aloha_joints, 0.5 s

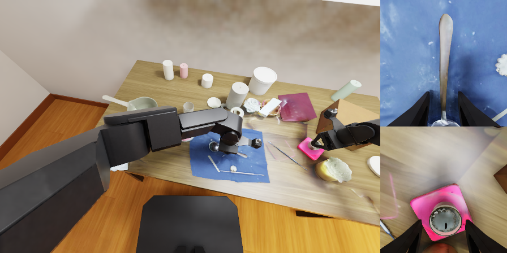R joints -27 72 61 -77 -73 9 43, 458 -507 58, 20 6 -98, 25 -97 -1, 51. L joints 45 4 -83 64 38 -36 -67, 439 -140 21, -5 -15 -99, -96 27 1, 33. Torso joints 57. Base. Camera 216 27 579, 51 -2 -86, 1 -100 2
[0.794, 0.062, -1.445, 1.112, 0.661, -0.630, -1.177, 0.33, -0.473, 1.248, 1.057, -1.343, -1.279, 0.157, 0.758, 0.51, 0.057, 0.000, 0.000, 0.000]

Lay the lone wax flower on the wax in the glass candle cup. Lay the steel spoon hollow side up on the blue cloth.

[0.831, -0.038, -1.408, 1.359, 0.850, -0.539, -1.371, 0.34, -0.475, 1.386, 1.037, -1.492, -1.355, 0.126, 0.820, 0.52, 0.057, 0.000, 0.000, 0.000]
